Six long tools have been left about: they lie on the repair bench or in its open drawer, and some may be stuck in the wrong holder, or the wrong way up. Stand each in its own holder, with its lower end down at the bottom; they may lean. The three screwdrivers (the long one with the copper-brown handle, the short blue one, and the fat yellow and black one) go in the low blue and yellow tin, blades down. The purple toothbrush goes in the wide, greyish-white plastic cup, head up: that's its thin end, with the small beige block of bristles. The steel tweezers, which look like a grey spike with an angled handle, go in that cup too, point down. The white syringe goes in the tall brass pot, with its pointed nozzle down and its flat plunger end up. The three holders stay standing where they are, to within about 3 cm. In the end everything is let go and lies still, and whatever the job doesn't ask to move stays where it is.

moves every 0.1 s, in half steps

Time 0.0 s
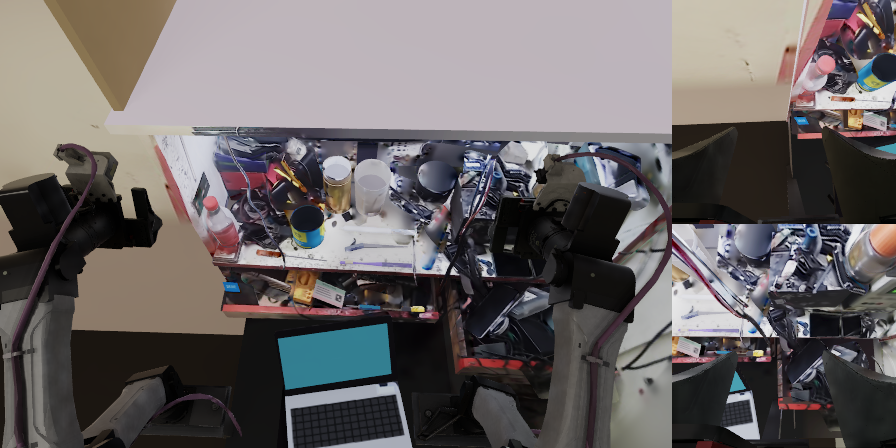C558 R581652344505556582600501494087 L407646351508554584600498492087

R489510498499494496462
R476520498498488494462
R455538499496476489479
R441542502498466484500
R435542509497460480500
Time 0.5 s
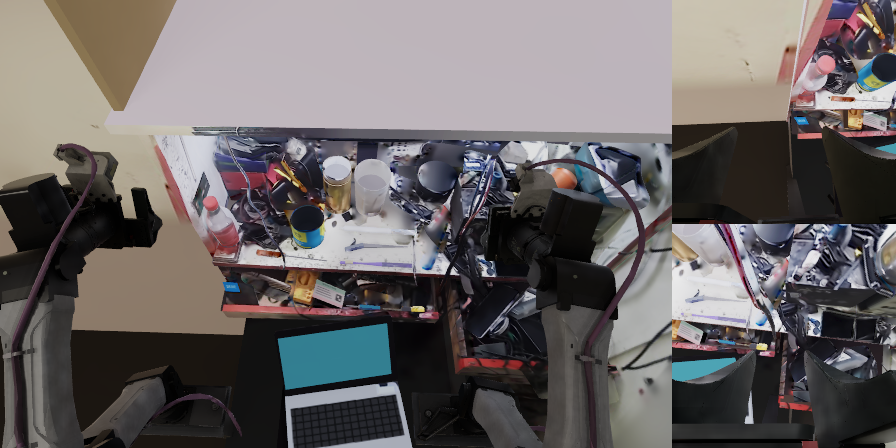C558 R574658344497560580600499504049 L407646351508554584600498492087

R433542516496460478500
R452528515498470482500
R454534521495470481500
R450538527494468479500
R456534525496472482500
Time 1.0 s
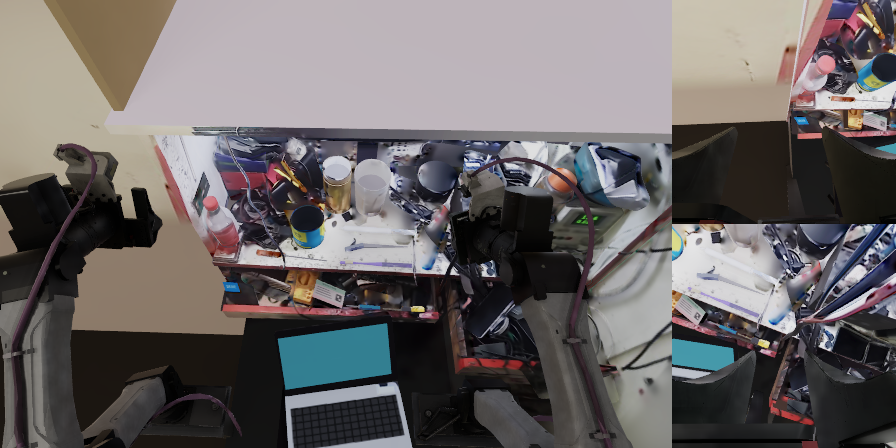C558 R562665348484563576595490529049 L407646351508554584600498492087

R455536527495470481500
R448534534497468480500
R453530530496470482500
R452532532496470482500
R447528541499468481500
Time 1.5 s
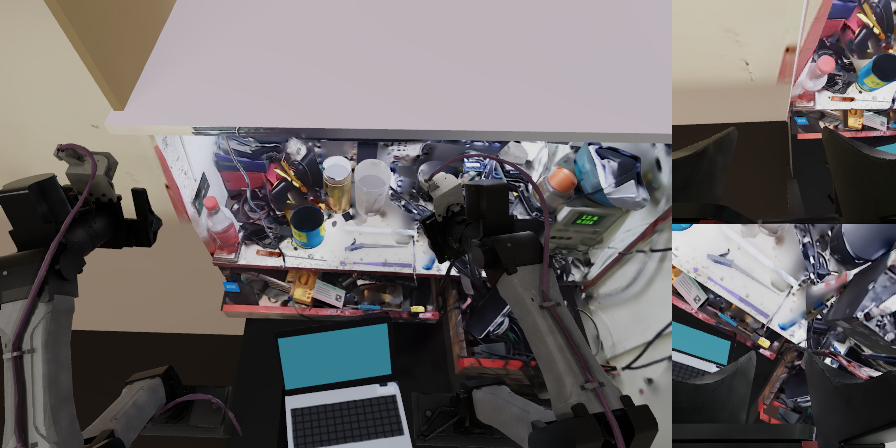C558 R551676354476571566585483550049 L407646351508554584600498492087

R449520540500468483500
R448516545502468482500
R445504552505466483500
R446498550507468485500
R444504550505466485500
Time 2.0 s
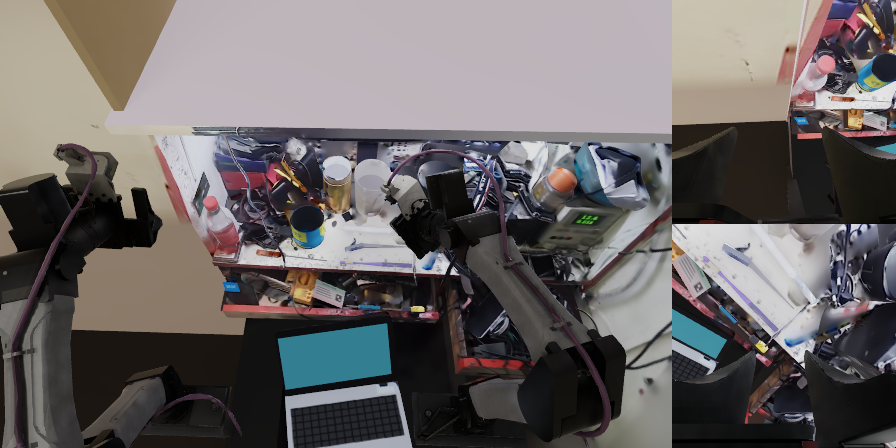C558 R541684359471577556572479566049 L407646351508554584600498492087

R439508554505464485500
R441506554506466487500
R438512552505464485500
R435512556507462485500
R438510551506466487500
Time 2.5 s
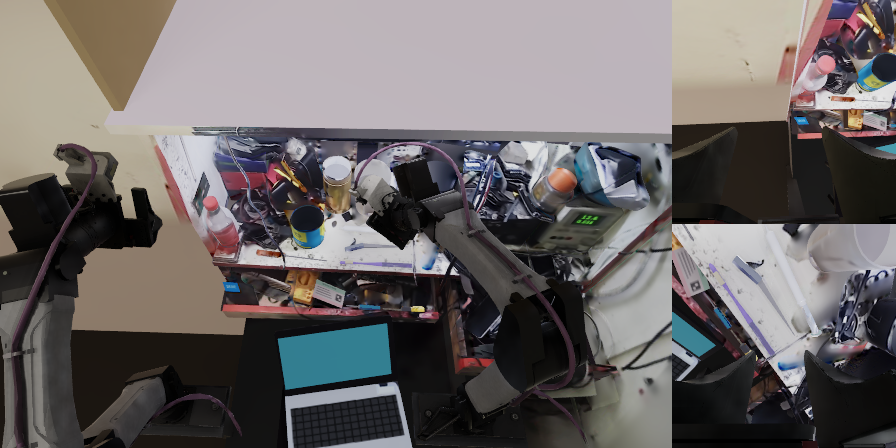C558 R531691368469582548555475580049 L407646351508554584600498492087

R439516550504464488500
R436518551503464486500
R437518549504464488500
R435526549504462488500
R438528552504462488500
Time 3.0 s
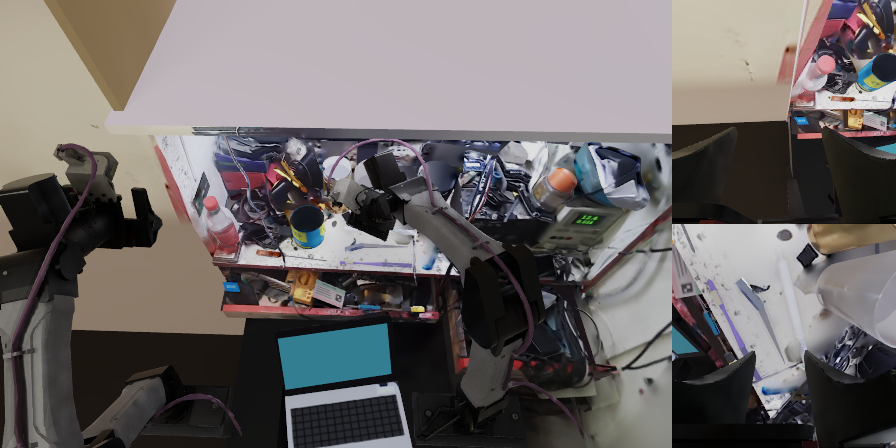C558 R520699377468587538533473590049 L407646351508554584600498492087

R436530558504462488500
R445534552503466490500
R454530549504472494500
R465524543503478497500
R466516536504480499500
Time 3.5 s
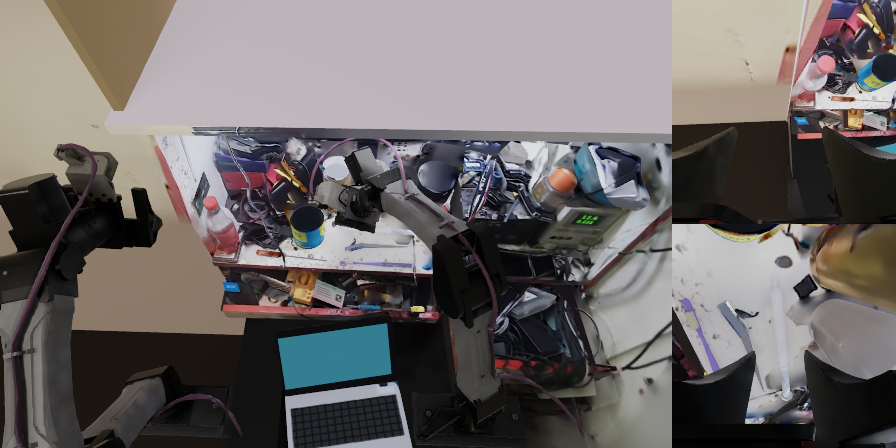C558 R514708386470590532518472594049 L407646351508554584600498492087

R469510531503482501500
R473510520503486503500
R475510513504490505500
R476510511504492505500
R479516506501494504500
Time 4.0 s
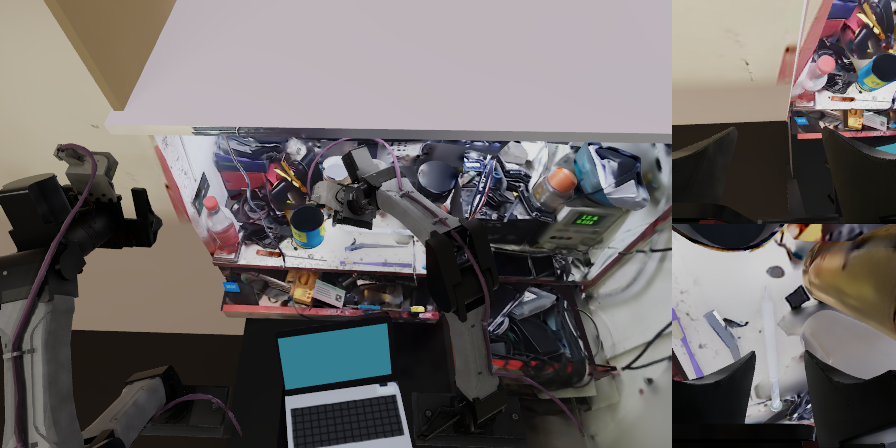C558 R512710390469589533513470594049 L407646351508554584600498492087

R481524501499494503500
R481530501497494503500
R484528497496494501500
R485524493496494501500
R485518493496494501500
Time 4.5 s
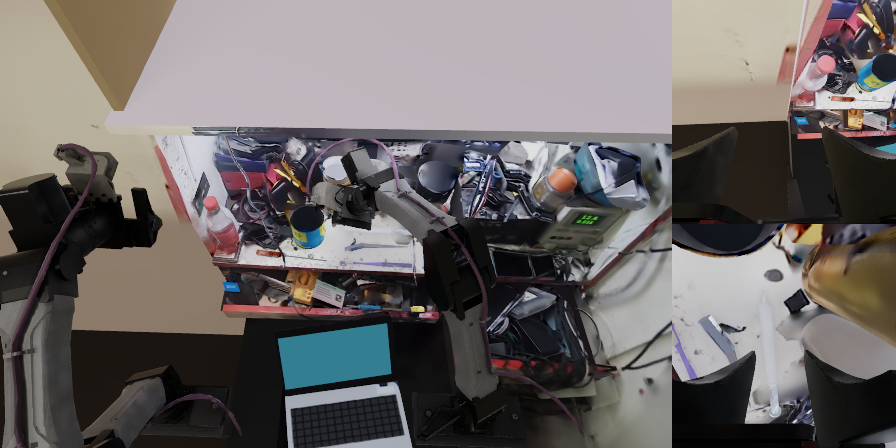C558 R511712391469589533513470594049 L407646351508554584600498492087

R485516493497494503500
R485514493497494503500
R485514493497494503500
R487514494496494501500
R492512495
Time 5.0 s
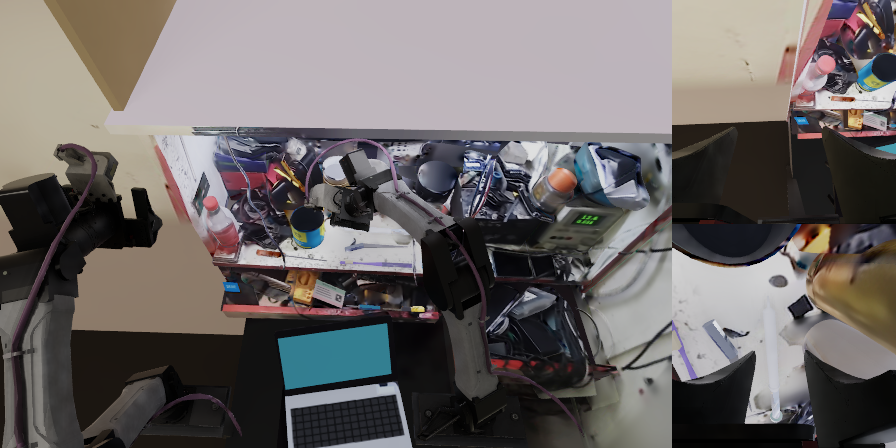C558 R510714390467589531512471595049 L407646351508554584600498492087

R495506498
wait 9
R501496502
R499510503
R498524505
R498540505
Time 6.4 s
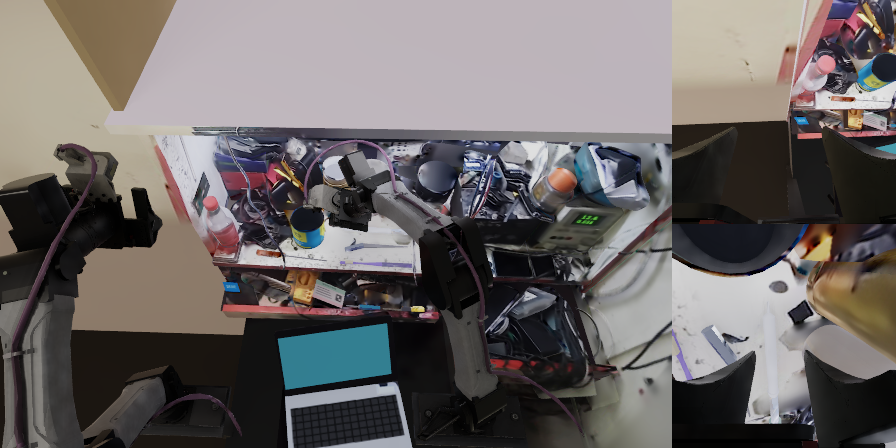C558 R508715391466588532511470595049 L407646351508554584600498492087

R499556498
R502558493
R502552493
R502536495497500499494
R504526494497500499494
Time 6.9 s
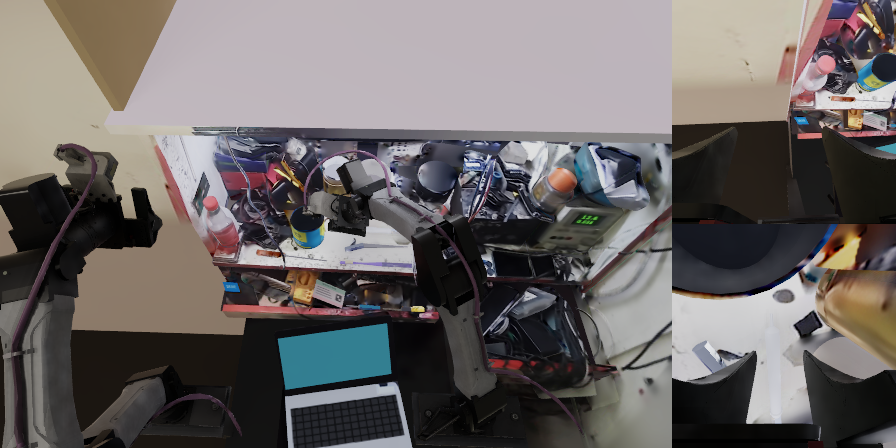C558 R508722391466589532511470595047 L407646351508554584600498492087

R504520494497500499489
R504518494497500499492
R504520494497500499487
R504520492497500499491
R506520493497500499468
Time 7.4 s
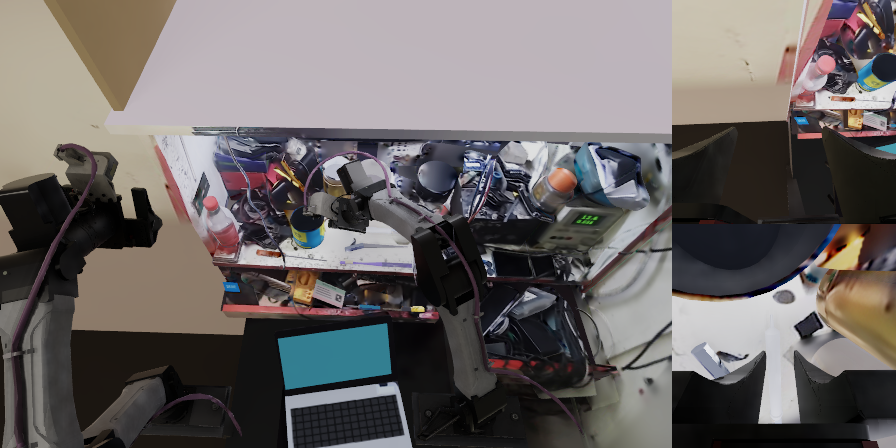C558 R508723391466588532511470595020 L407646351508554584600498492087

R505518492497500497472
R504516494497500497489
R505518490
R505518490
R505518492
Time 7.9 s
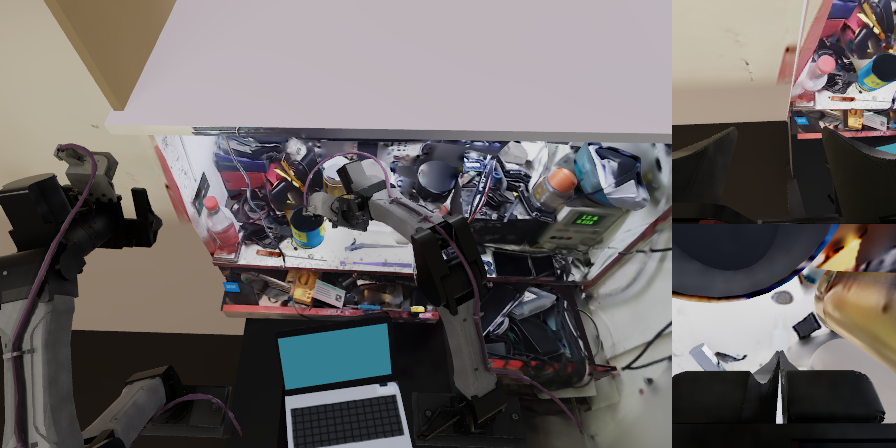C558 R507723392466588533510469595000 L407646351508554584600498492087

R505500490 L515512501504502505460
R504482488 L532526501506504511460
R501466485499502496500 L549536499513506517476
R499452485501504496500 L552538498518504519500
R496438495507504495500 L544538497516498520500
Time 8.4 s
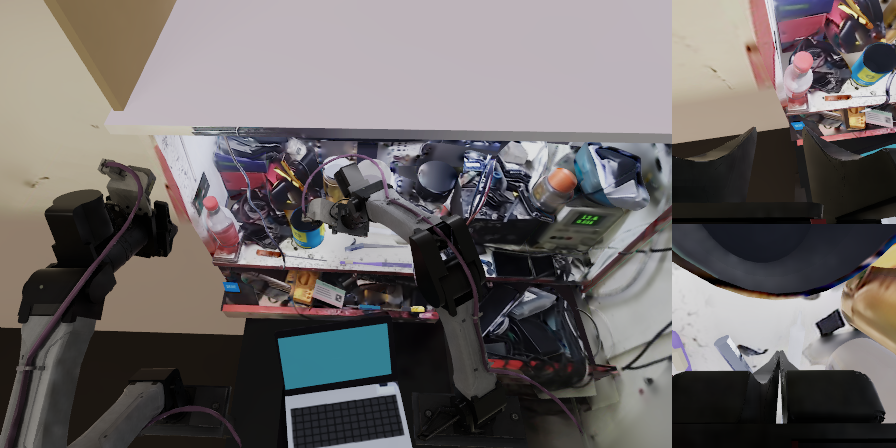C558 R508724385470592524508477597000 L419654351512550586598507482047

R489414493512506493500 L540540498516496520500
R483388494519506493500 L540542500516494522500
R479366495523506494500 L542544499519494523500
R481366511528506500500 L521528499515490518500
R482362509530508500500 L518528498515490518500
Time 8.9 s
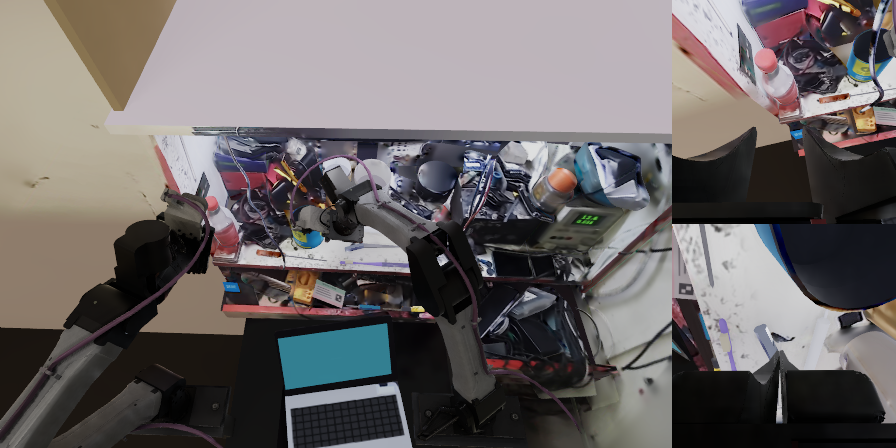C558 R506718377479595521504479598000 L432664351511543590595523477047

R486366492526510495500 L528528496520492518500
R484362478524508491500 L544538492518496521500
R481376494526508497500 L521528494513492519500
R485378499530508500500 L521526494516492520500
R491380493526510497500 L533532492518494521500
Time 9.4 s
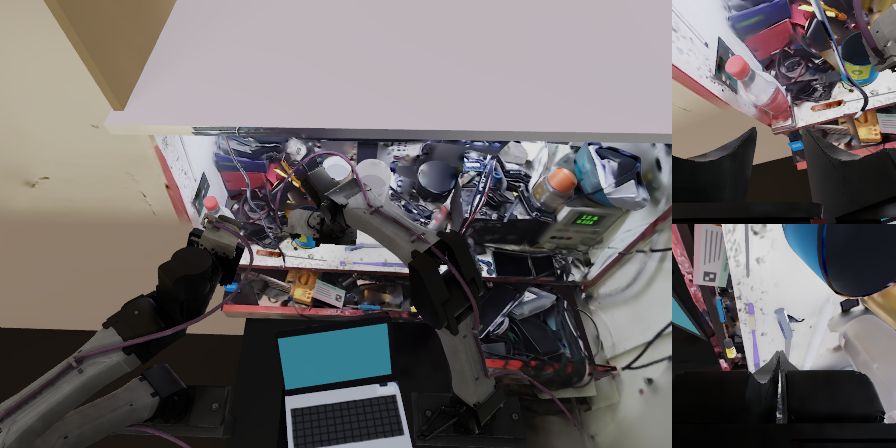C558 R504707369489597523501477597000 L443670349511532594592533477047

R491378482526510495500 L546542487518498525500
R485386495526508501500 L524532491513494523500
R491402510526508507500 L524532489511492526500
R499418522523508511500 L536526489517494524500
R504426522521508510500 L551534483518498525500
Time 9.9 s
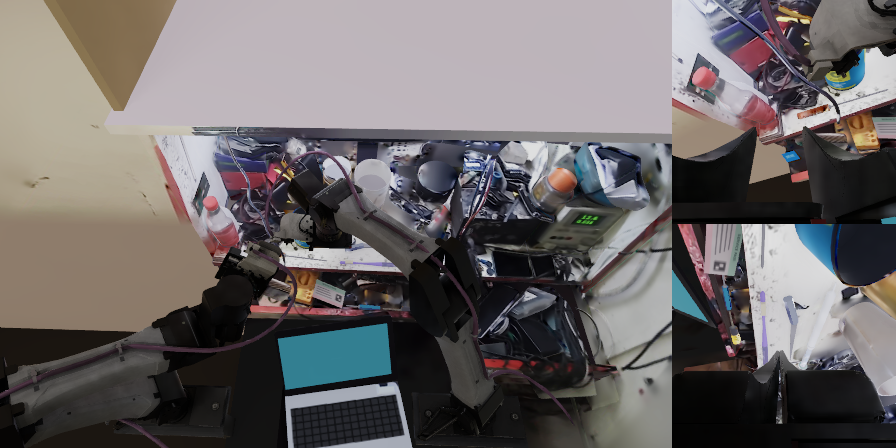C558 R502701365495597526500474597000 L455677347512525596587544478047

R501428521521506511500 L525530487511496526500
R501428521521506511500 L526526489512494527500
R501428519519506512500 L543520489515496524500
R500438517517504511500 L552528485514498527500
R499458515511504507500 L553528487514498531500
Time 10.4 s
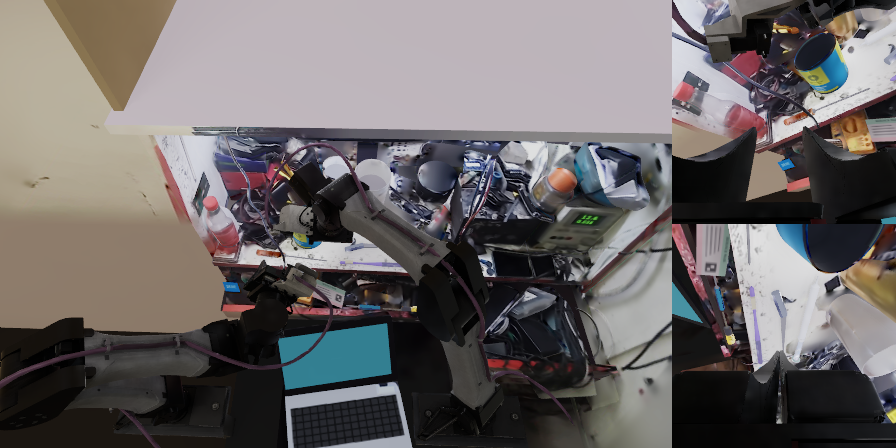C558 R502693367491594533503467594000 L469685344512516598579558481047

R499482509505502502500 L557520488515498531500
L558516489515498529500
R502506499 L566504495516498526500
R502506499 L576496498515498524500
R502506499 L578498497516500526500
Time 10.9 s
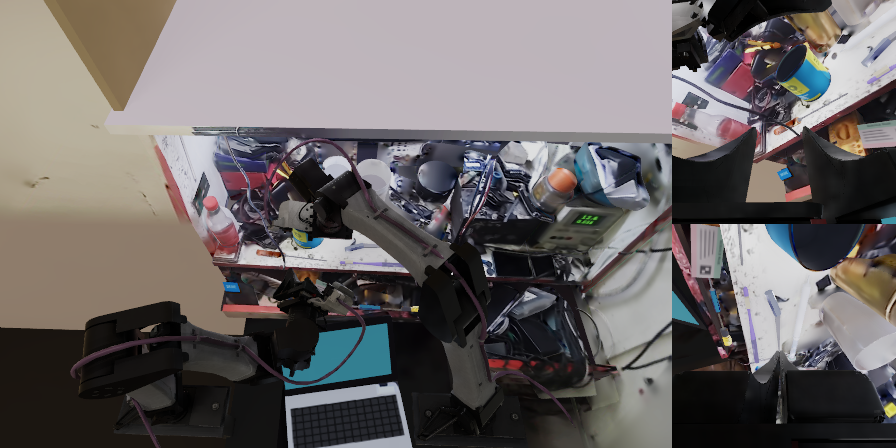C558 R501692367491593535504465594000 L483691342513508599570570485047

R502506499 L580500498516500526500
R502506499 L583502500515500529500
R502506499 L585502501515500531500
R502506499 L559496500513500523500
R501506497 L561496503511502526500
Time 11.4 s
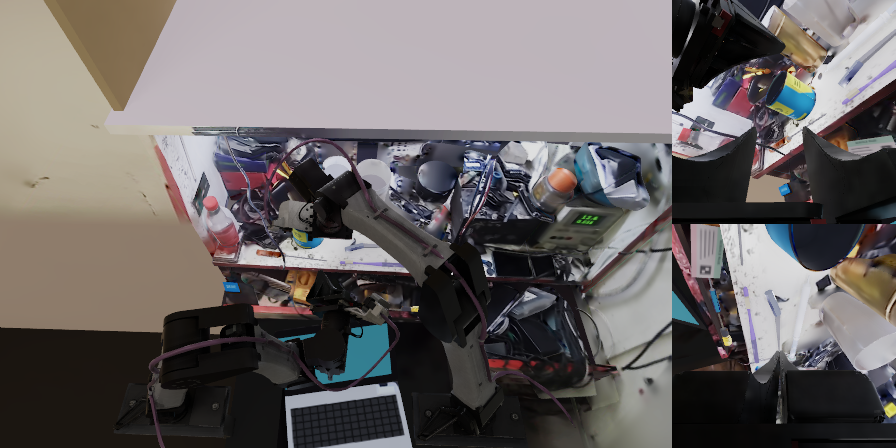C558 R501691367491593535504465594000 L498694341514501599560580491047

R502506499 L572492510513502525500
R502506499 L591494511518504525500
R499506498 L569496507513504523500
R500506500 L570488511514506527500
R500506500 L579476518515506522500
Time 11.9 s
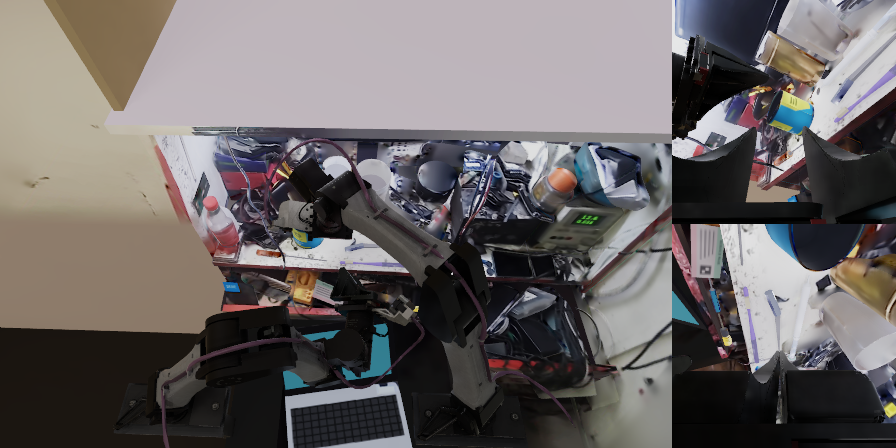C558 R501691367491593535504465594000 L511695344514495599550587498047

R500506500 L594472525518508521500
R499506498 L571480519513508519500
R499506498 L570472517515508518500
R500506500 L575462519517508517500
R500504500 L589456521518508521500
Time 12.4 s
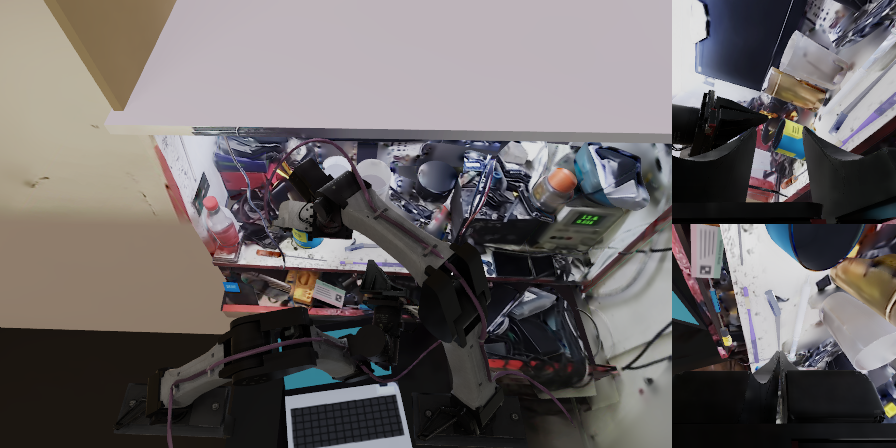C558 R501691367491593535504465594000 L524691346517489598543590503047

R500504500 L566468518516506520500
R500504500 L557468522514506516500
R500504500 L551468524512506515500
R500504500 L552466526512506510500
L546466521511506507500
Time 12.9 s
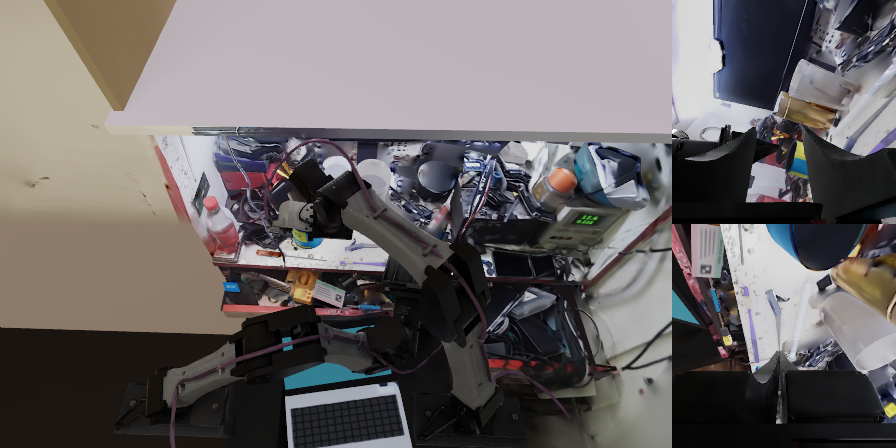C558 R502692367491593535504466594000 L536685349521484596533594509047

L538474518509506507500
L529482521508504505500
L520486525507504502500
L517490528
L516492526
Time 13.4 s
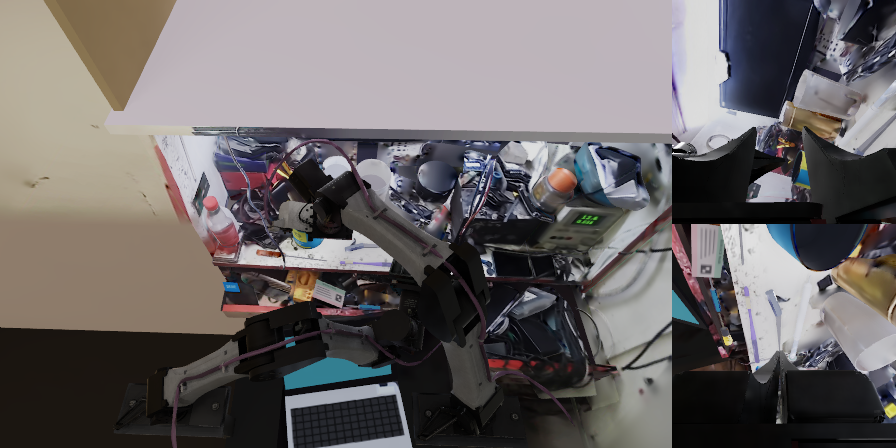C558 R502692367491593534504466594000 L539683352523482596530595511047

L518490525
L517490524
L516492520
L513492517503504497500
L513496512
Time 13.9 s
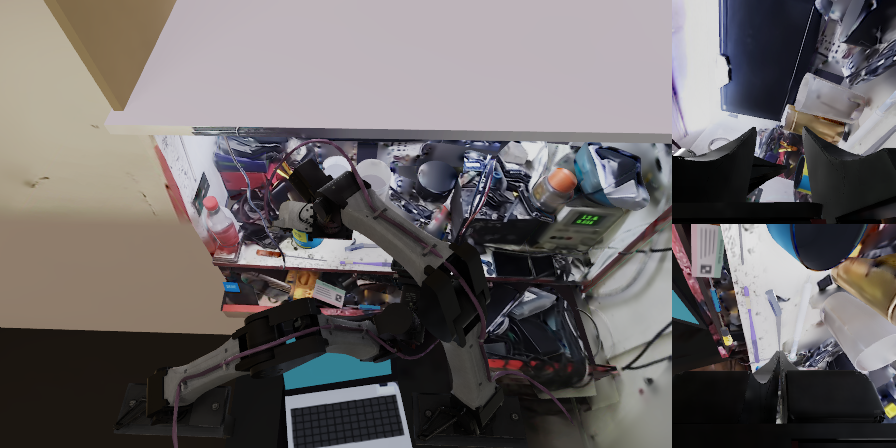C558 R502692367491593534504466594000 L540682355523482596529595511047

L512496510502504495500
L512496509502504495500
L512496509502504495500
L509498507
L506498504
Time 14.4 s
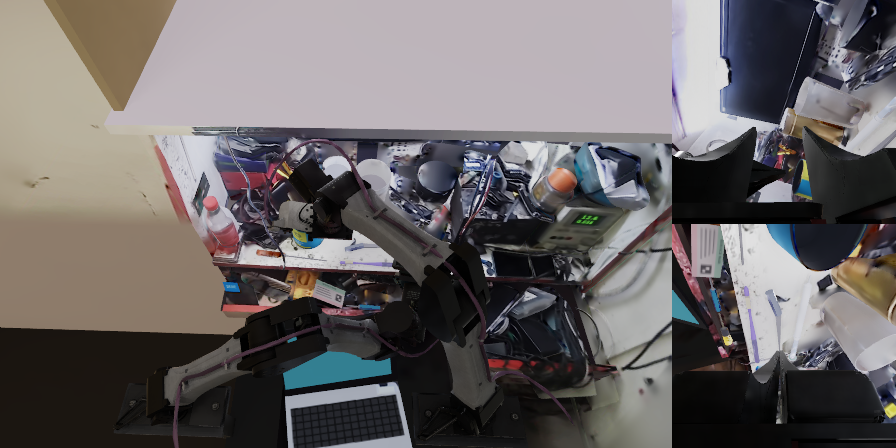C558 R502692367491593534504466594000 L541682356524481595531594512047

L503498503
hold
hold
hold
hold
R514510510499500504540
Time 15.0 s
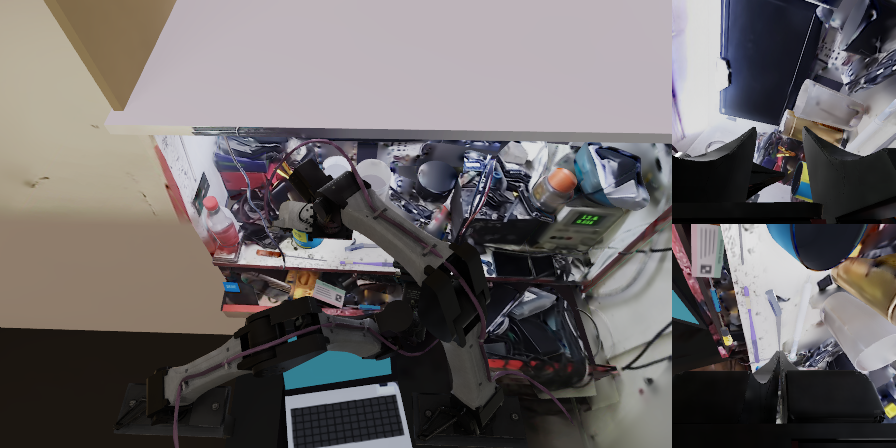C558 R502692367491593534504466594000 L541681356524480595531594512047

R527518522497502510540
R548526533497502514536
R555520540497500522510
R550512531497496522505
R544500528501494525500
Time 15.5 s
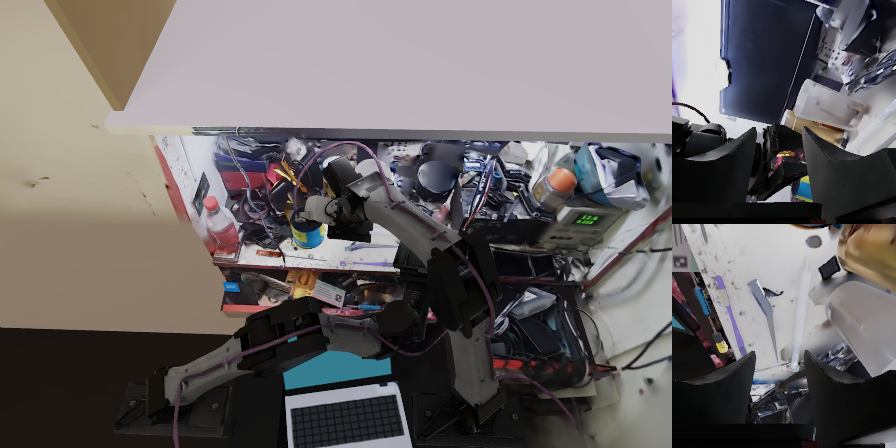C558 R514704376487594531512470595049 L541682356524480595531594512047

R538494533504492528500
R540498534504492528500
R528492524504492522500
R514494520504492518500
R503496525506490517500
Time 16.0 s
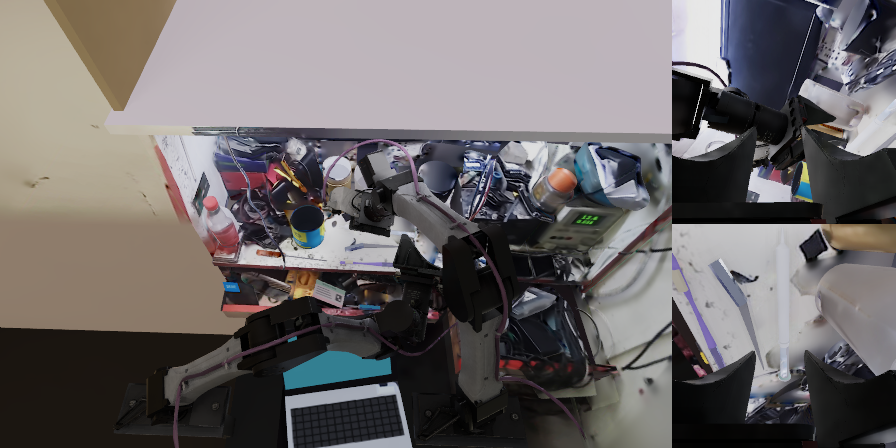C558 R524709383477592531517472595049 L541682356524480595531594512047

R501504525504492516500
R506512521500492513500
R505518515499494509500
R495524508498494507500
R488522502498494505500
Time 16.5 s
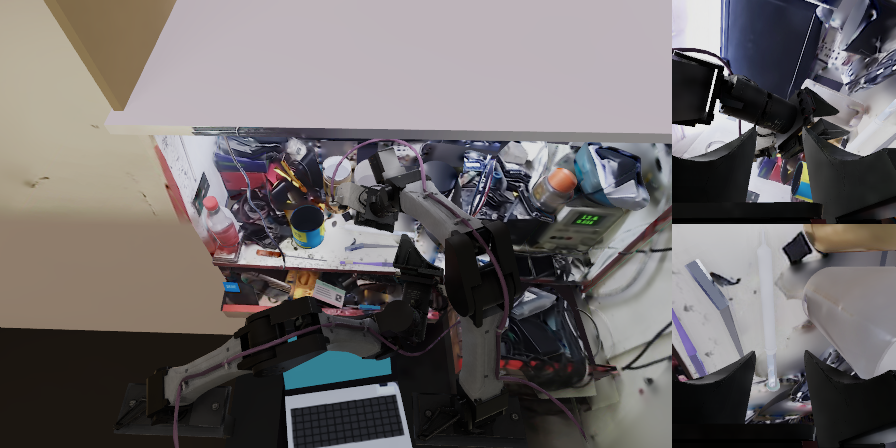C558 R525711388470589533517471594049 L541682356524480595531594512047

R489522498497494503500
R490522497
R490522497
R490522497
R490518497
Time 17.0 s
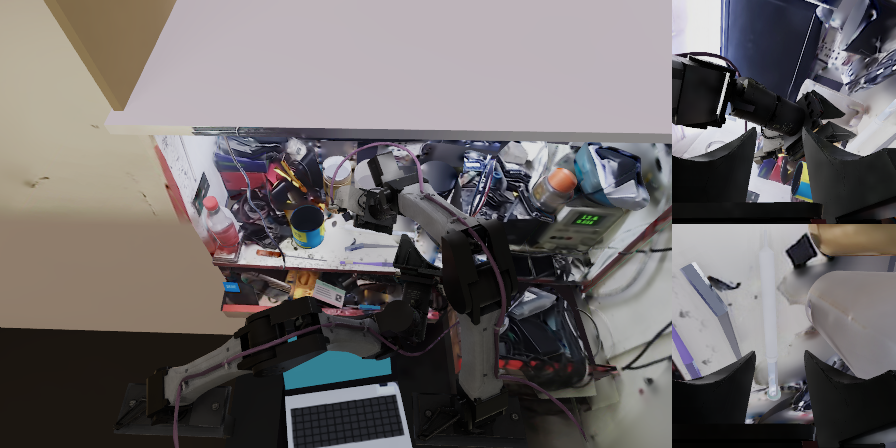C558 R525715388470590533516471594049 L541682356524480595531594512047

R490512495
R490508495
R490504497
R490504495
R490504495
R492504496
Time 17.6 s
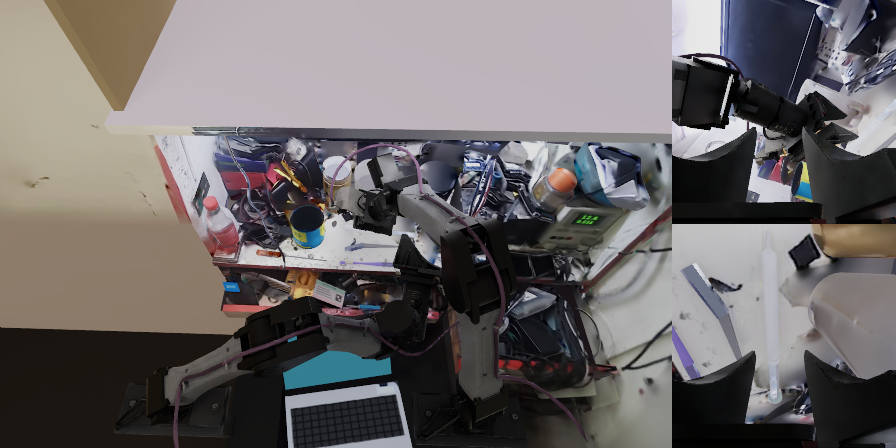C558 R524716388469590532516472595049 L541682356524480595531594512047

R495504498
hold
hold
hold
hold
R499520503
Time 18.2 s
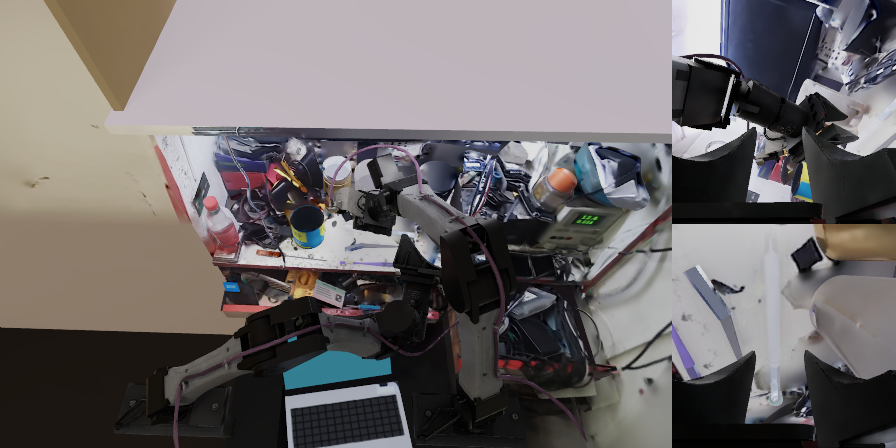C558 R524716388468589532515472595049 L541682356524480595531594512047

R498538505502502499500
R499550503
R499550498
R499530498497502499494
R500516500499502498494
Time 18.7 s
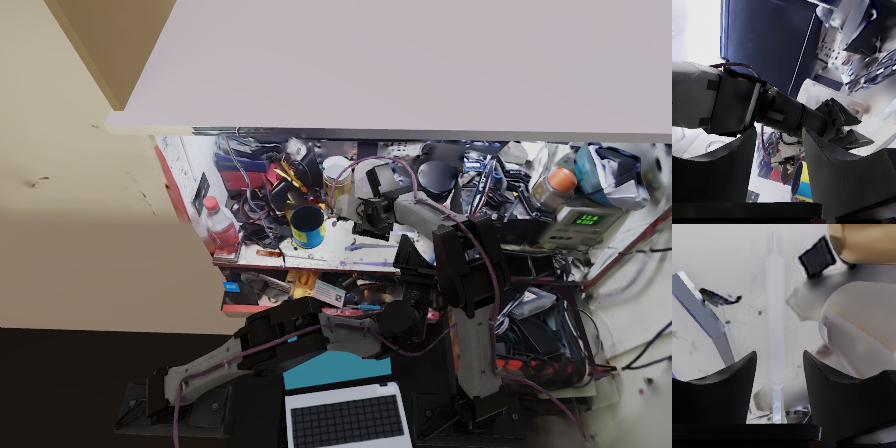C558 R523724389468589532515471595046 L541682356524480595531594512047

R500506500500502500489
R499506498499502498493
R501506497499502498487
R499506498499502498491
R499506498499502498468
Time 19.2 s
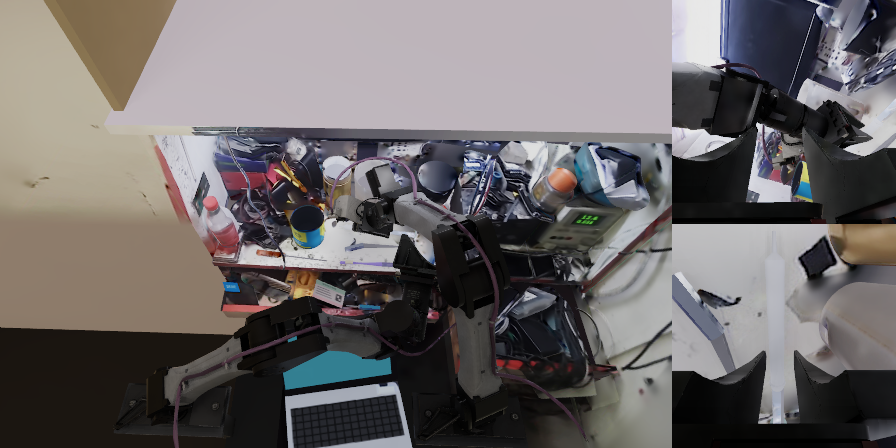C558 R523725389468589532515471594020 L541682356524480595531594512047

R499504498499502498472
R499502498499502498489
R499502498499502498489
R499502498499502498489
R501484496
R500464494
R496438482500500494490
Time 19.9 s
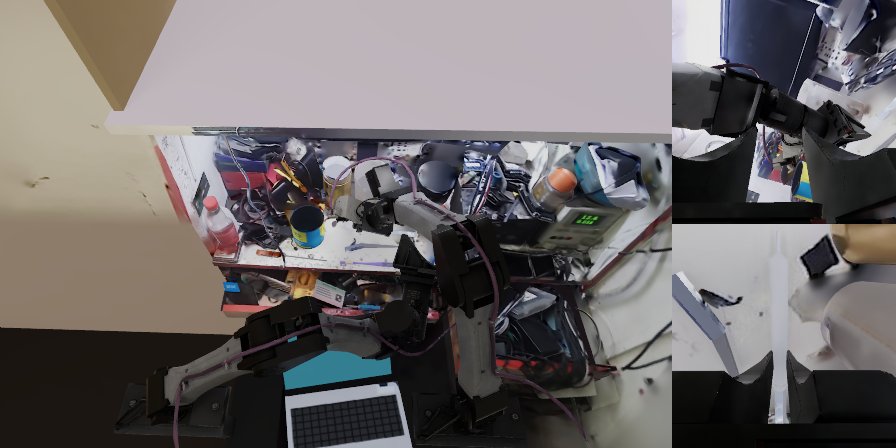C558 R524725388469590530515473595013 L541682356524480595531594512047

R490412474505500490490
R488412490510500492490
R483392495517500494490 L499502492
R486378492518502491490 L499504485
R484362485522502490490 L499508479
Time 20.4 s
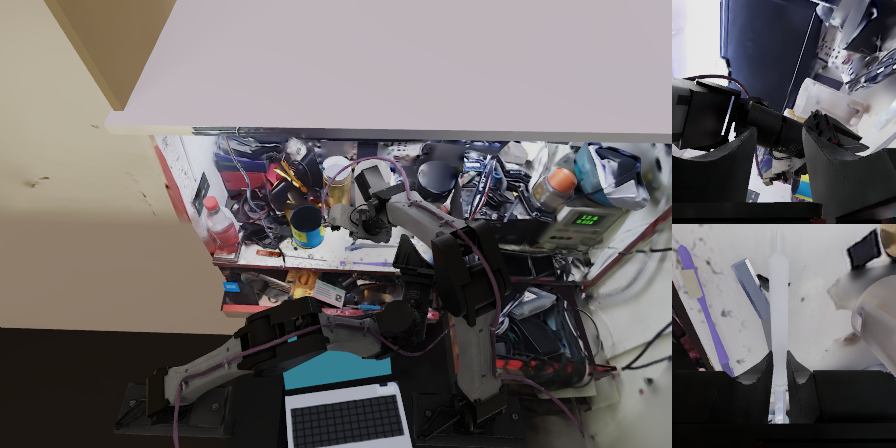C558 R523719378479595523510479597013 L541681356524480595532594512047

R482376502524502496490 L498508482
R485378499524502496490 L497512480
R491384488521502492490 L497514475
R488384479520502491490 L497516474
R485384488522502496490 L497520475498502507500
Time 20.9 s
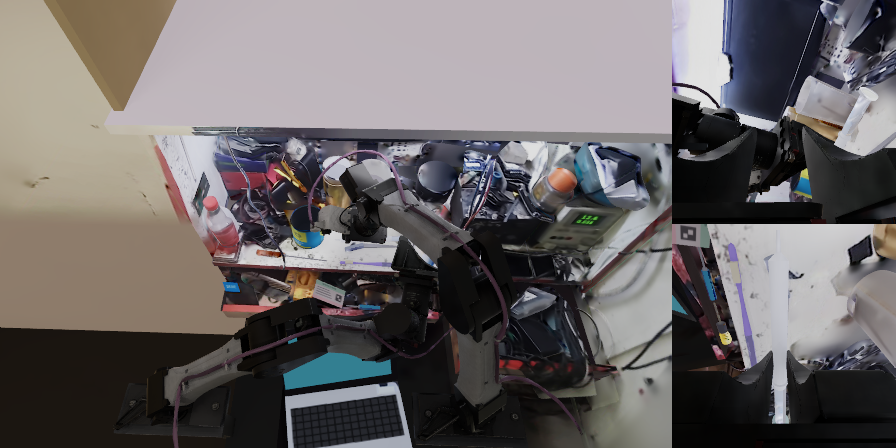C558 R520707371486596524506476597013 L540681354522480595533594512047

R488392496523502498490 L500516487498502507500
R495402498521504499490 L501510497
R495410498519502499490 L503508503
R493416498519502499490 L503506503
R494418502520502501490 L504502505
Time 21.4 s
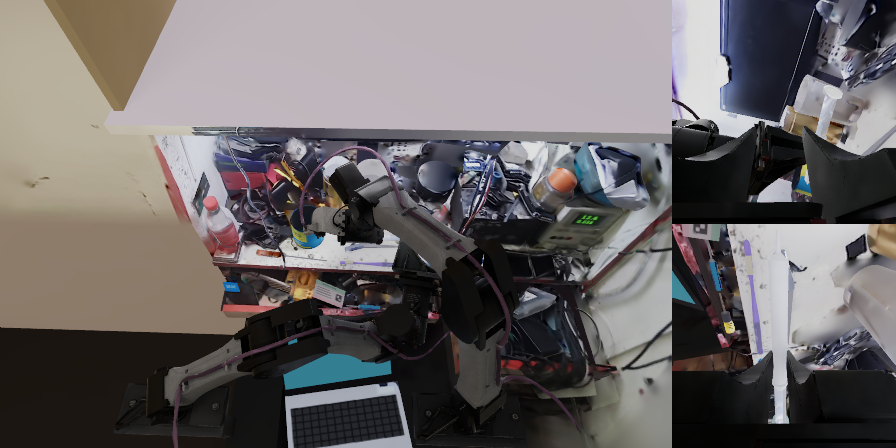C558 R518700367492596526504474597013 L541682354523481595531595512047

R494420502518502504490 L505500507
R497420503518502504490 L505498509
R495420504518502504490 L507496508
R494422502518502504490 L509494507501504497500
R495426504517502506490 L510496505501506497500
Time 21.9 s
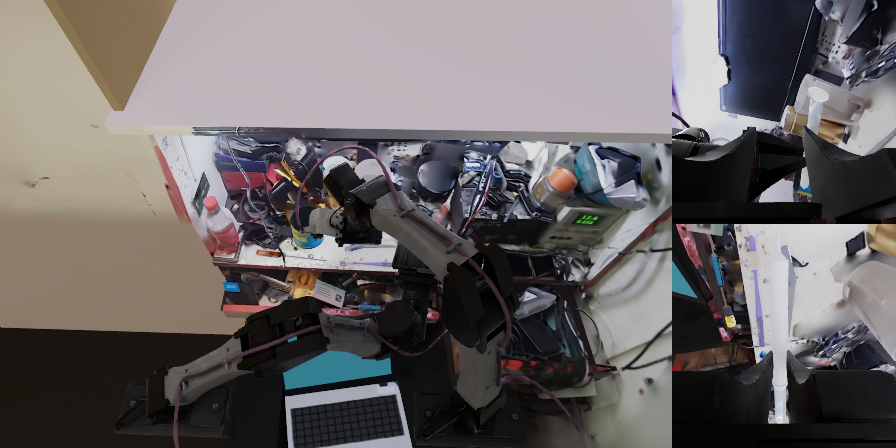C558 R518697365494596527503473596013 L540682356522482596529595511047

R496432508517502506490 L510498503501506497500
R498434511518502508490 L508500499501506497500
R498436511516502509490 L508500499501504497500
R497436510516502509490 L508500499
R497438510516502509490 L508500499
